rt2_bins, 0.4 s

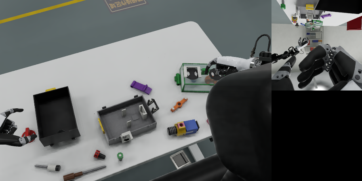R 401 -303 179, 9 84 -53, 100 -10 2, 58, tips -69 103 189, -74 180 204, -73 119 151, -92 124 140, -112 129 130. L 443 324 239, 14 -95 -27, 99 15 0, 91, tips 46 89 183, 46 210 187, 53 126 143, 74 131 135, 94 134 126. Camera -26 173 968, 51 -22 -83, -39 -92 0

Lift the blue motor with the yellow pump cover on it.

0 113 149 103 100 131 135 96 128 128 128 128 128 128 128 128 128 128 128 128 128 128 128 128 128 128 128 128 128 0 128 128 128 128 128 128 128 128 128 128 128 128 128 128 128
